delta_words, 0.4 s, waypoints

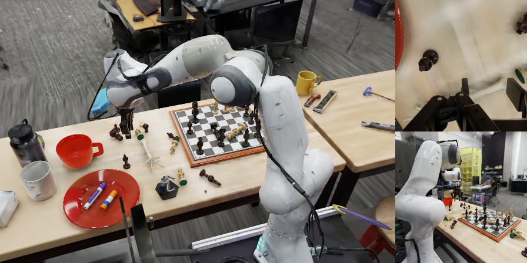R -268 860 1019, 0 100 -1, 0 1 100, 50. Camera 965, 0 64 77, 100 0 0

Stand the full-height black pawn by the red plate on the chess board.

R left 7 down 8 near 76 ccw 10 close 1
